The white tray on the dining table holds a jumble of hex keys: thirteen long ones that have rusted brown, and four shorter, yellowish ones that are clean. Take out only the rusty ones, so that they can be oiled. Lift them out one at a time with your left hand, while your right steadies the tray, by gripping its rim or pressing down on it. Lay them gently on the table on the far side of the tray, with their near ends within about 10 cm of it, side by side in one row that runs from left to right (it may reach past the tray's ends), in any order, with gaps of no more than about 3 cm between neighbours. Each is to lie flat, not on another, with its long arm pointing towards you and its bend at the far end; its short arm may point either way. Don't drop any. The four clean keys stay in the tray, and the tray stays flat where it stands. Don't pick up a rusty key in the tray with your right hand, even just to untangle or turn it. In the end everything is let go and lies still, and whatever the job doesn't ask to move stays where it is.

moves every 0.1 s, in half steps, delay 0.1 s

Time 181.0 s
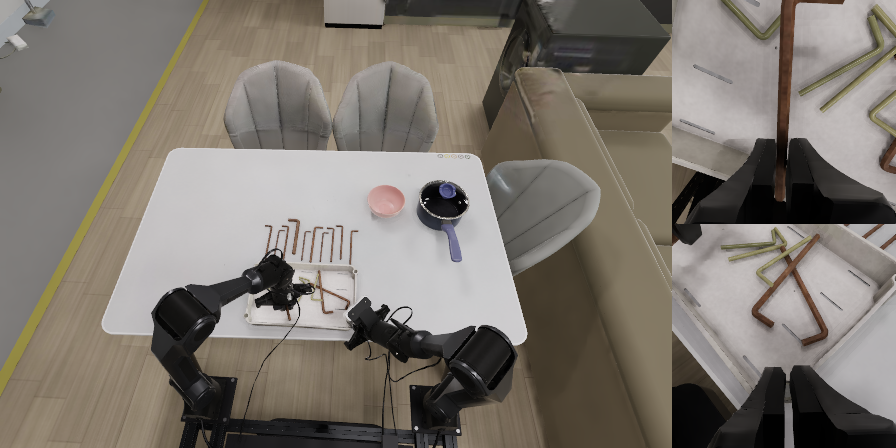C555 R507750336453572550573500569002 L461750347499600500595501531006

L499490503
L500496500
hold
hold
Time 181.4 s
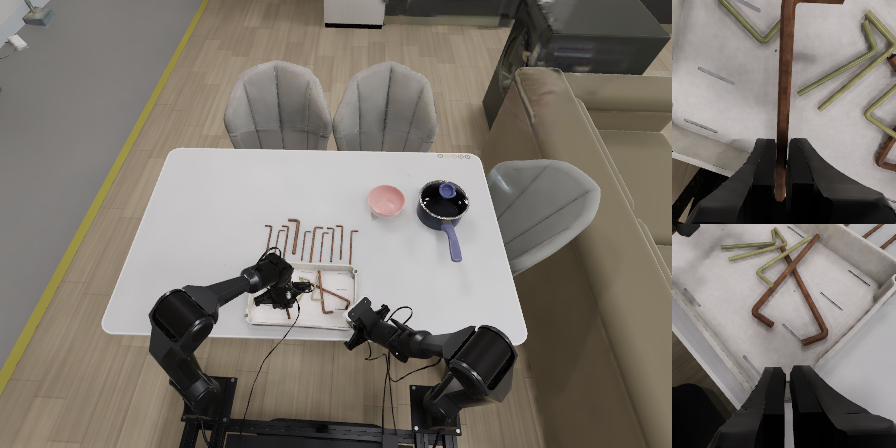C555 R507750336453572550573500569002 L461749347499600500595501531006

hold
L489494527
L474486552502504499495
L476490547
L471500551498508501495
L467508557496512502495
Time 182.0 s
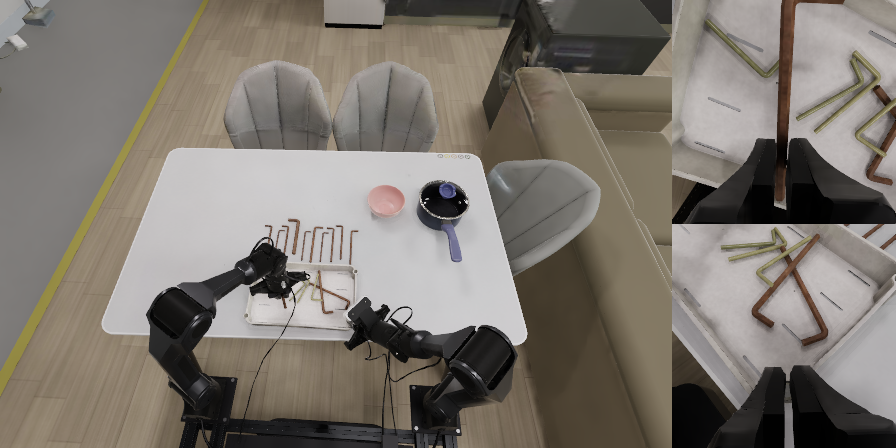C555 R507750336453572550573500569002 L457746354500600502595499530006

L462510569498516501495
L460508574498518501495
L460506574498518501495
L463506572498518501495
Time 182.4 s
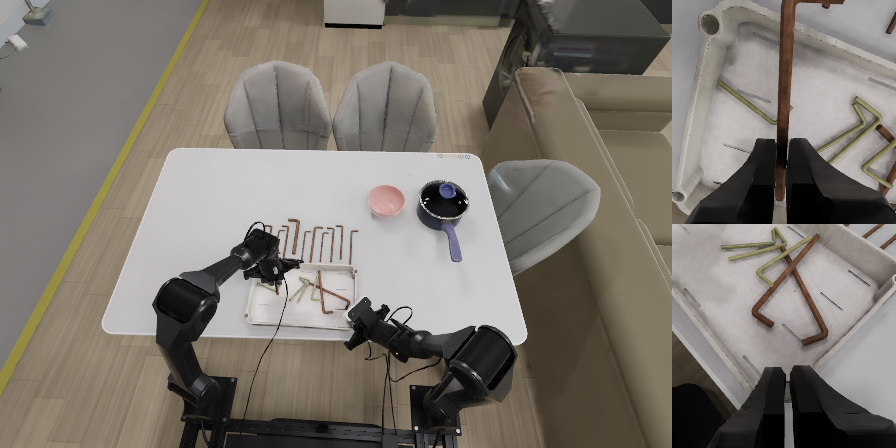C555 R507750336453572550573500569002 L451746366500600501598500522006

L463506572500518500495
L461504573500518500495
L461502573500518500495
L462500575500518500495
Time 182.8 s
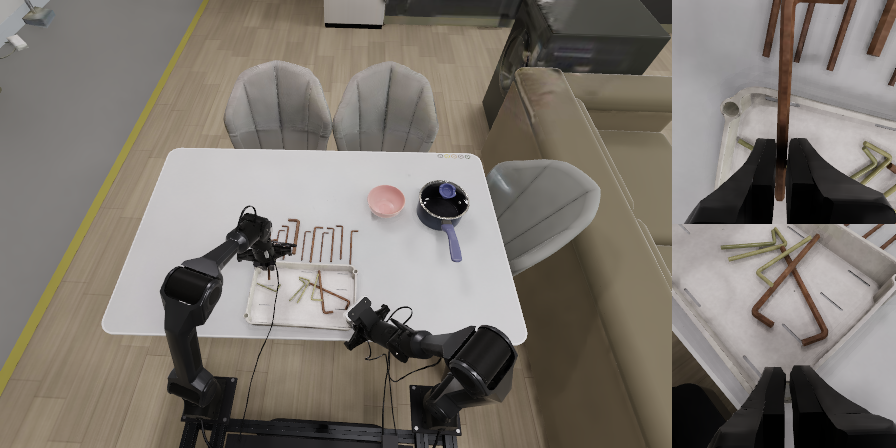C555 R507750336453572550573500569002 L444747379500600501599500512006

L462500575502518499495
L464498574502518499495
L464500574504518500495
L464500574506518499495
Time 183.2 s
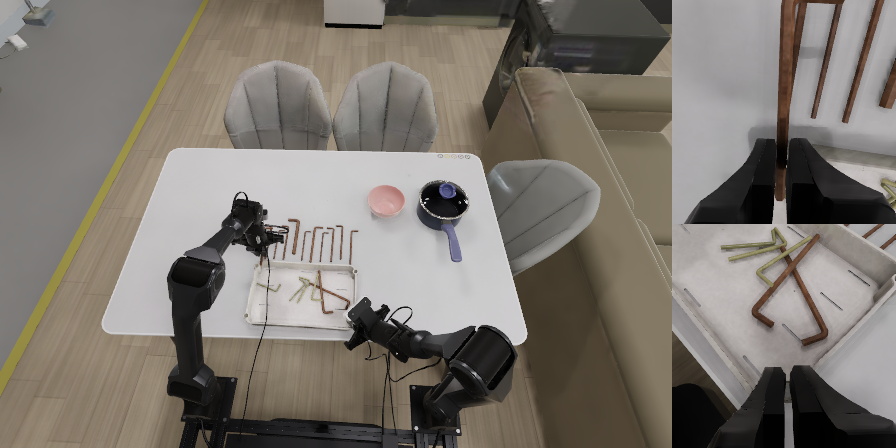C555 R507750336453572550573500569002 L438749391500600500600500502006

L468498568508516498495
L479494545506510499495
L487502533504506498495
L492510526
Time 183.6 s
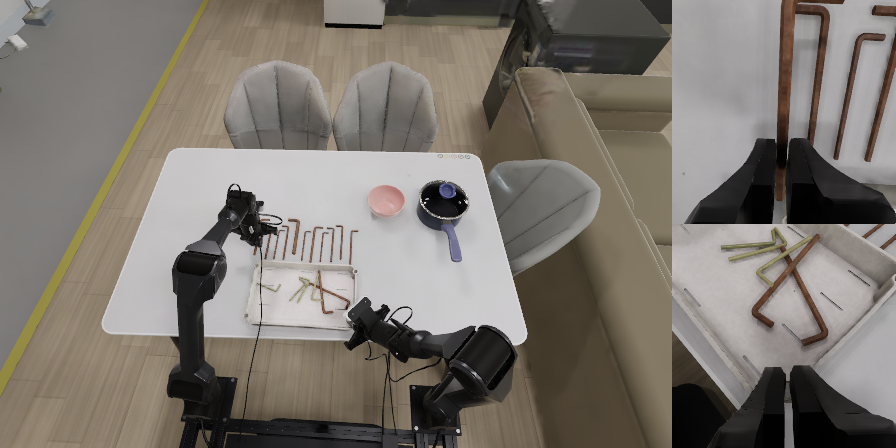C555 R507750336453572550573500569002 L432751401500600501600500494006

L492514526
L492510526504502498495
L497500521505502497495
L501496517505502497495
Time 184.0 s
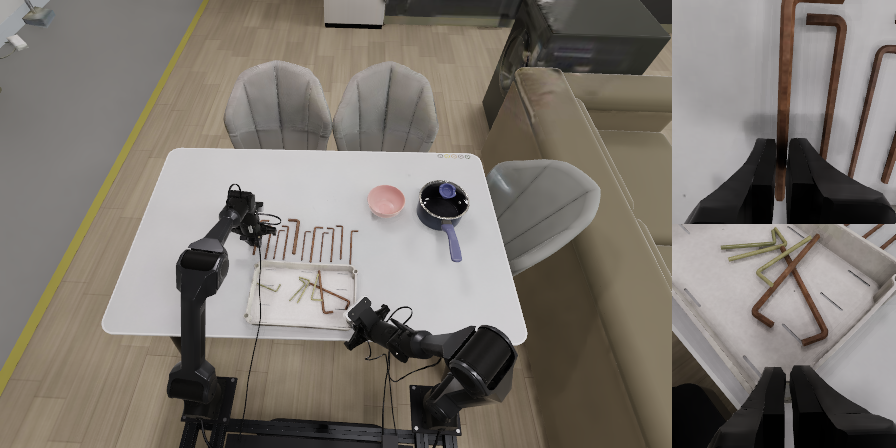C555 R507750336453572550573500569002 L431756403499600499600501493006

L503494512505500497495
L505496511505500497495
L504498509505500497495
L504498509505500497495
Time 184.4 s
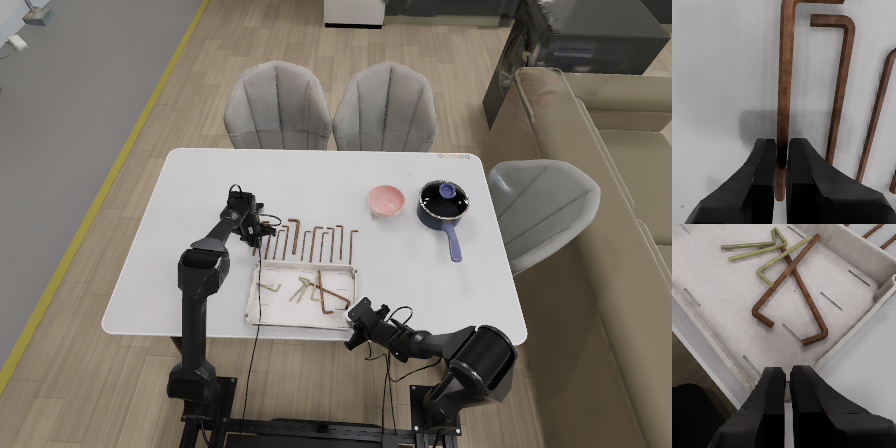C555 R507750336453572550573500569002 L430759404499600498600501492006

L504494509505500497495
L505490511507498497495
L503486512508498498495
L505486511508498498495
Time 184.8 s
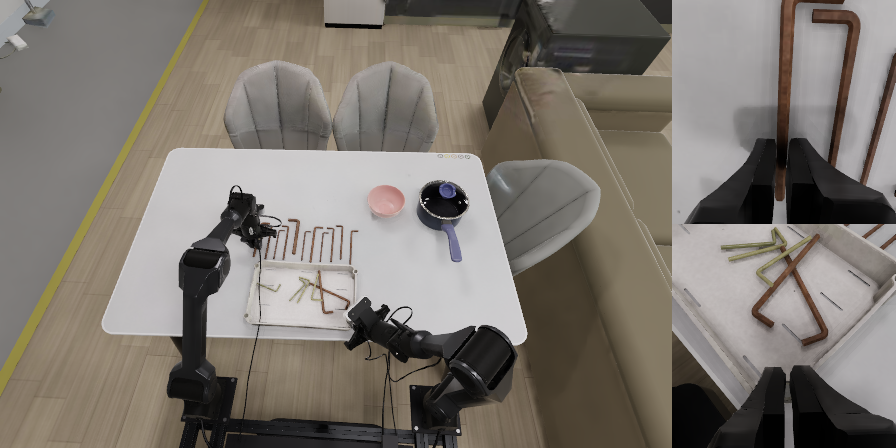C555 R507750336453572550573500569002 L430760404499600497600501492006

L504486509507500497495
L504486509507500497495
L503488507
L502488504
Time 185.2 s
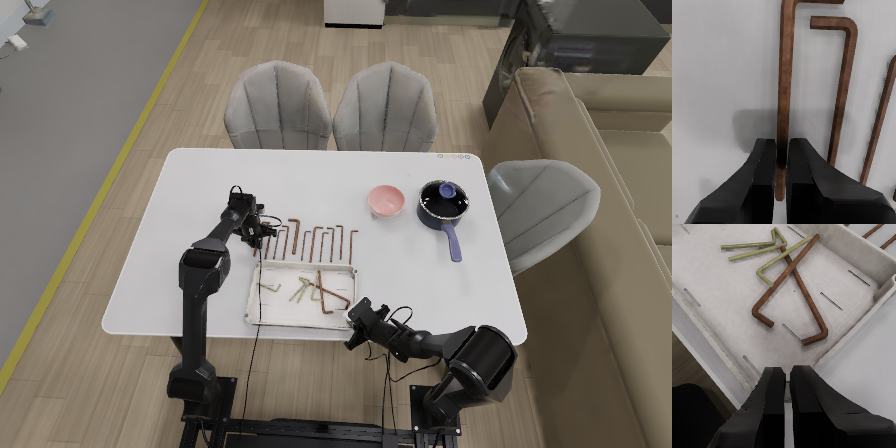C555 R507750336453572550573500569002 L431760404500600499600500492006

L502488504
L501490502
L501494502
hold
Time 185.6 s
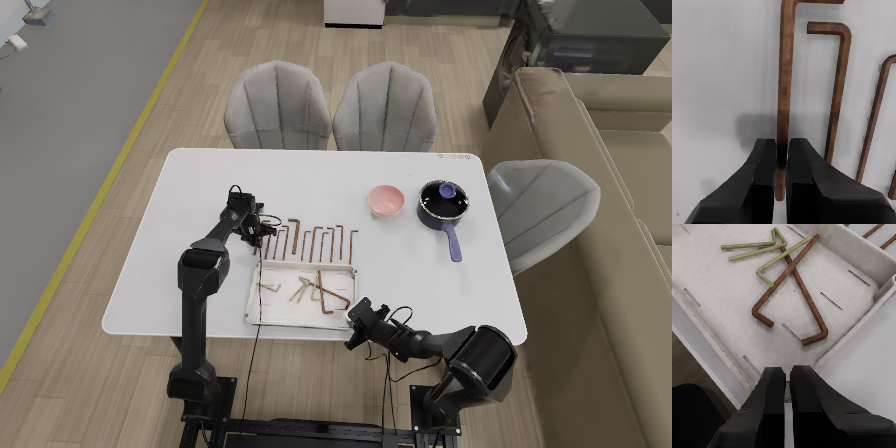C555 R507750336453572550573500569002 L431759405501600500600500492006

hold
hold
L500508500
L497516499
L497518499
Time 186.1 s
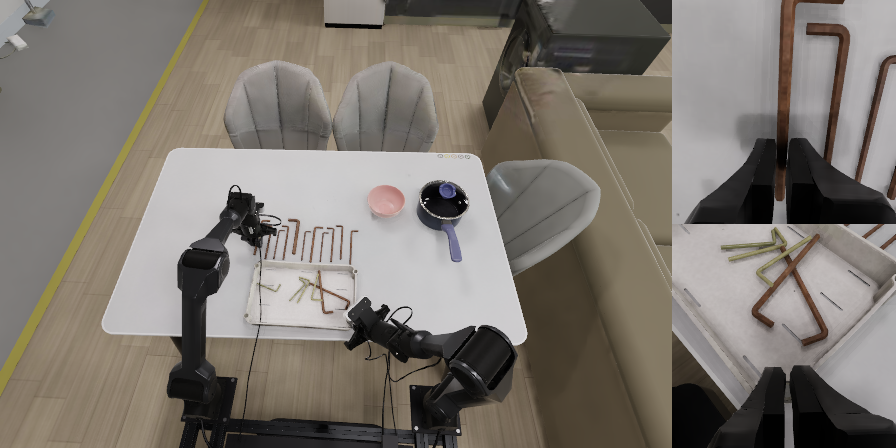C555 R507750336453572550573500569002 L431759405501600501600499492006

L499518498
L500514500
L499510498
L501510497498500501514
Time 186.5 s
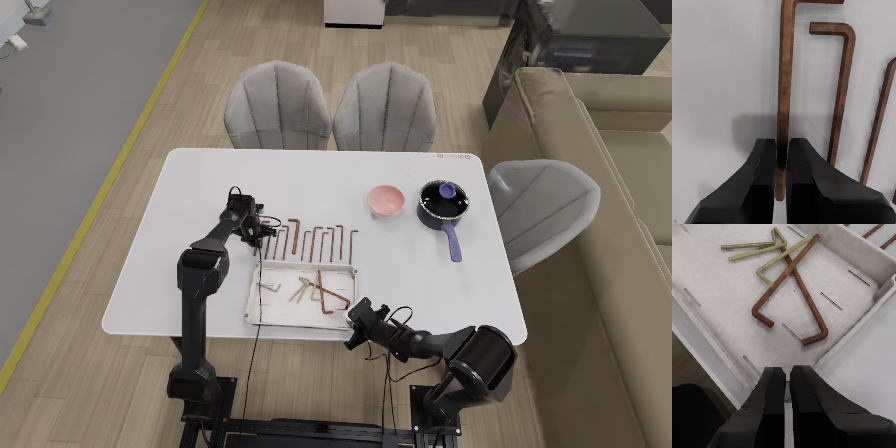C555 R507750336453572550573500569002 L431760405501600502600499492006

L501510497498500501510
L501510497498500501506
L501508497
L501508497
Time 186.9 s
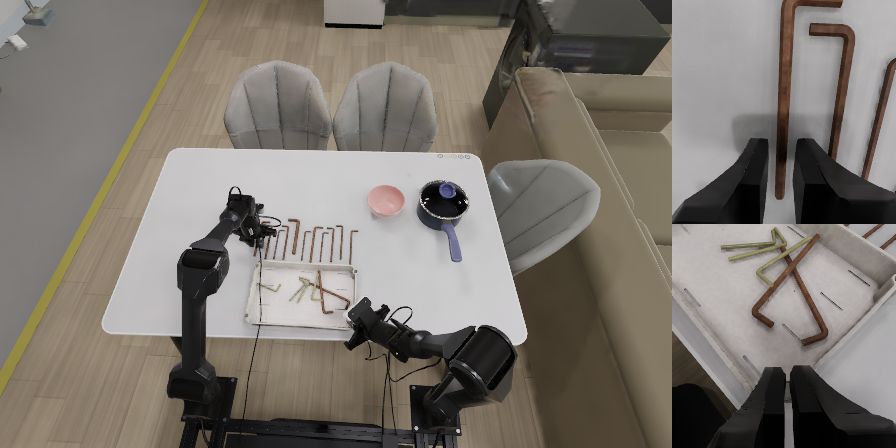C555 R507750336453572550573500569002 L431760405501600502600499492016

L501508497
L499506498
hold
L504468494
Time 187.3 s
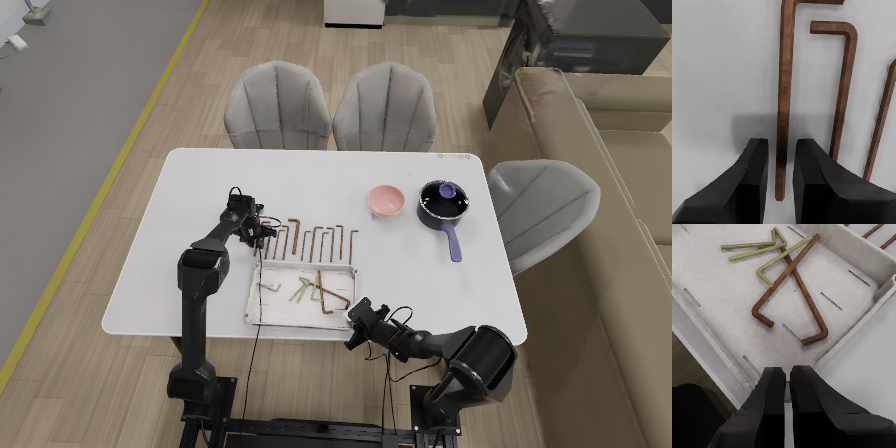C555 R507750336453572550573500569002 L431761405501600501600499492016

L511434490502500499500
L529428473505502496500
L550426461506506493500
L563440451507506490500
L571464445505508487500
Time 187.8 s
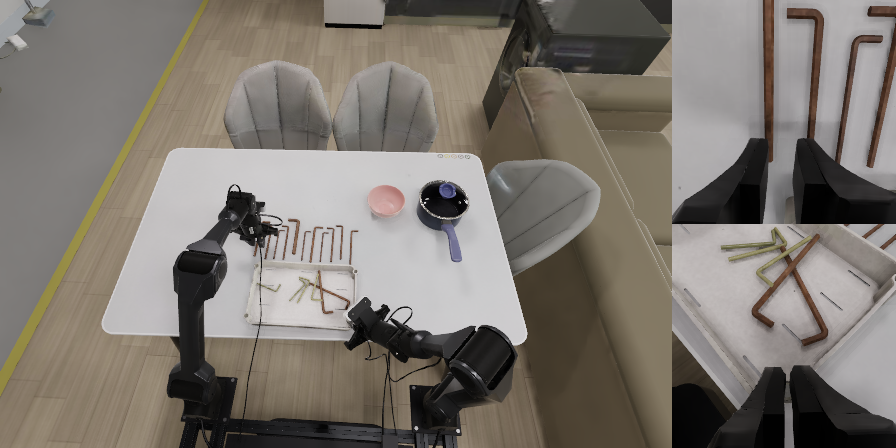C555 R507750336453572550573500569002 L435752400502600502599498490016

L573478444507506486500
L574486446508508485500
L552488465508504489500
L553490466507504488500
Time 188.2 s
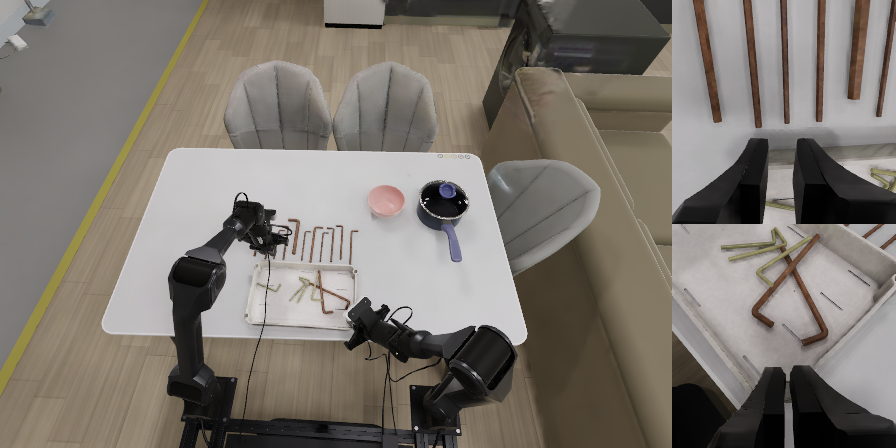C555 R507750336453572550573500569002 L445749390508600504598493484016

L558492459509506487500
L568494451508506485500
L555494466507506488500
L555494467507506488500
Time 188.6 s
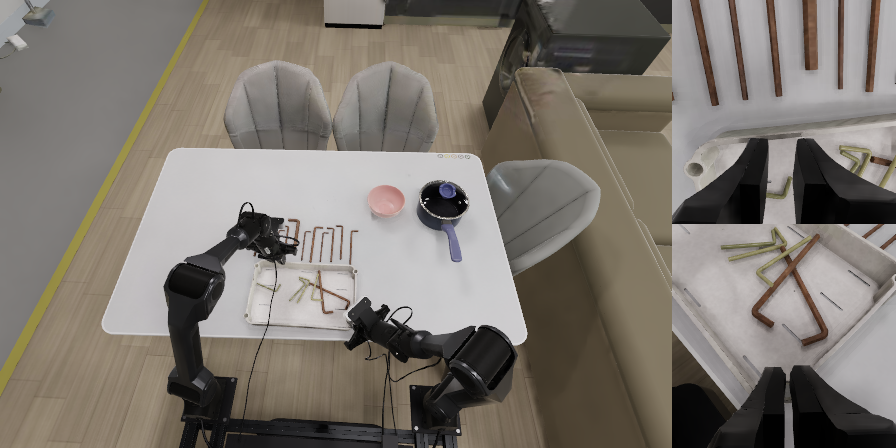C555 R507750336453572550573500569002 L453748383514599506597488480016

L561494460509506487500
L569496450510506484500
L555496466507504488500
L555496467507504488500
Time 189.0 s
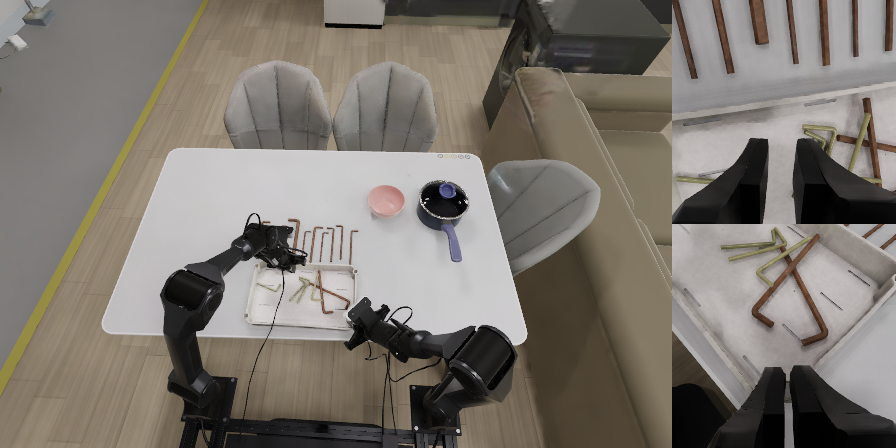C555 R507750336453572550573500569002 L462748375519598509595483475016

L562498462507504488500
L567498455509504487500
L552498469507502490500
L543504478505500491500
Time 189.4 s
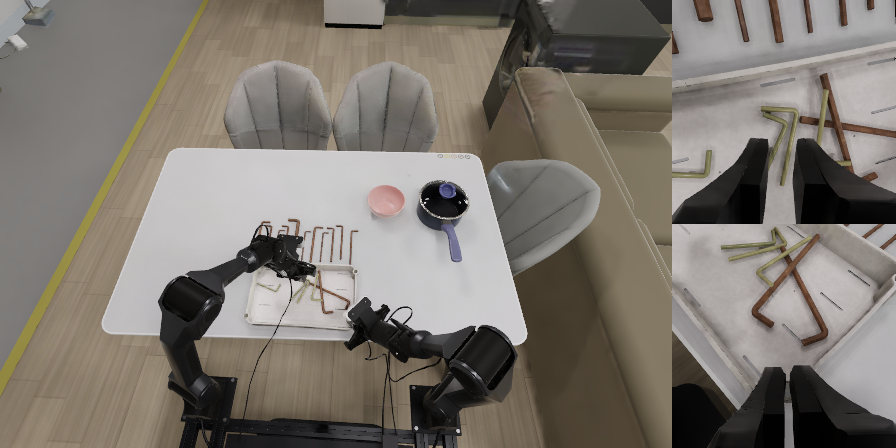C555 R507750336453572550573500569002 L470748368524596511593480470016

L538510482505498491500
L538514482504498494500
L536512483504498494500
L529506491504496494500
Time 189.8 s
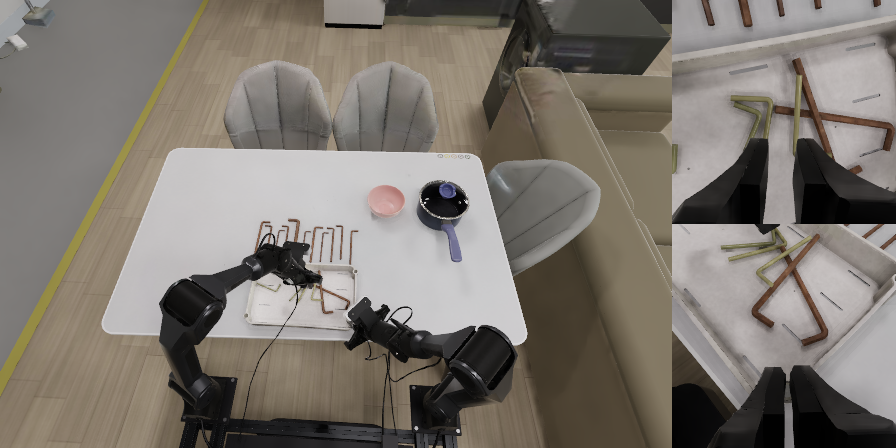C555 R507750336453572550573500569002 L475749363526596513593479469016

L519512498502496495500
L512514503502496495500
L511518506
L511522506
